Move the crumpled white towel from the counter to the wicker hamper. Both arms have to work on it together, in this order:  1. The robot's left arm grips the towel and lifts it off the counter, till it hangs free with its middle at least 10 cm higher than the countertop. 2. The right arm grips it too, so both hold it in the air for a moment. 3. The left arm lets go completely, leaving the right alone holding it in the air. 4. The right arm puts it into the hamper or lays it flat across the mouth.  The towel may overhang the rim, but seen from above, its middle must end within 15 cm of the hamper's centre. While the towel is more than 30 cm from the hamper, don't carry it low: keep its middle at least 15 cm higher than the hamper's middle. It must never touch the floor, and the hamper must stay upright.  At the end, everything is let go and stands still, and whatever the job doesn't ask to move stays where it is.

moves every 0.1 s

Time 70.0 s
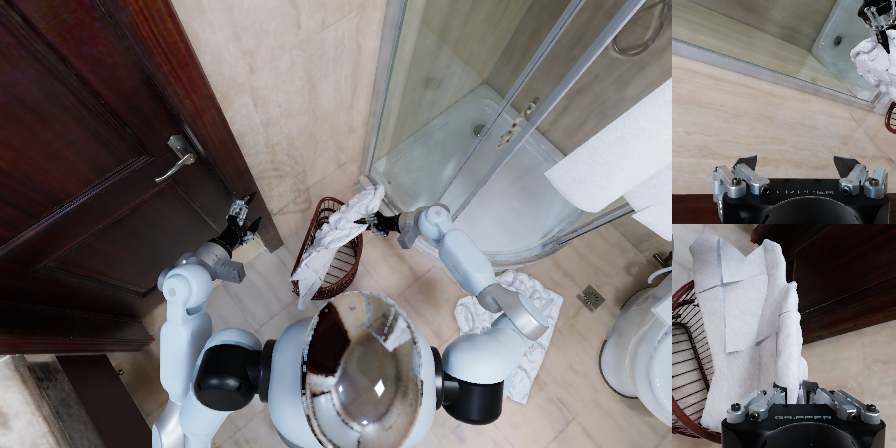C572 R520827353426564519451429551017e612747262 L453750343537547580505585448084e419749199

R491549514499502498500
R489548515499503499500
R489548515499503499500
R490548516499503498500e466505529
R491548516499503499500e463501533
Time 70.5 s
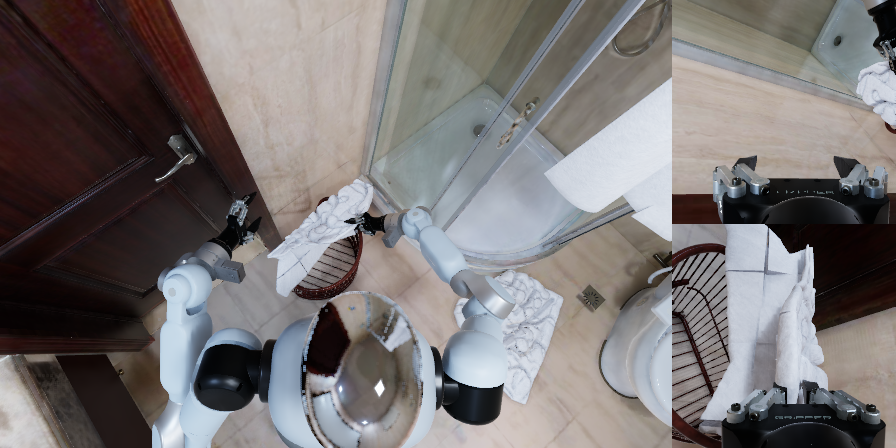C572 R512850361426564522454429553017e596751274 L453750343537547580505585448084e419749199

R494544516499502498500
R496541513499503498500
R497533512499503498500
R501532509499502497500
R508528506499502496500
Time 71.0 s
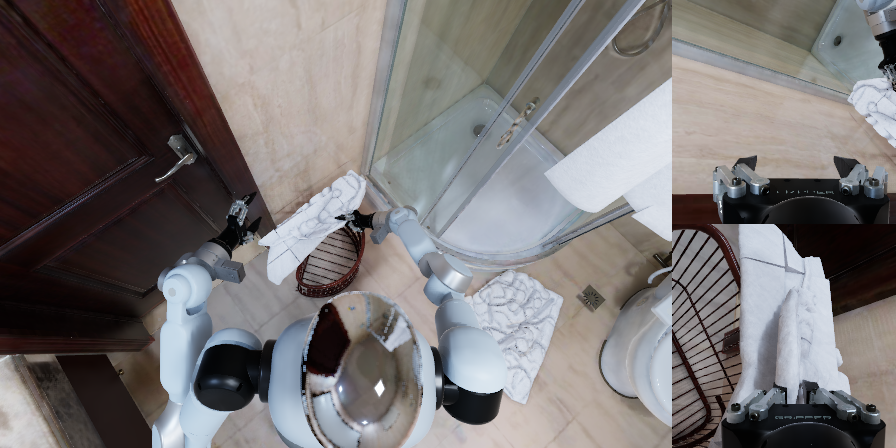C572 R504862369425562524457427553017e573751288 L453750343537547580505585448084e419749199

R514527502498502495500
R517522498498502495500
R518520494498501495500
R519518492498500495500
R517517492498499496500
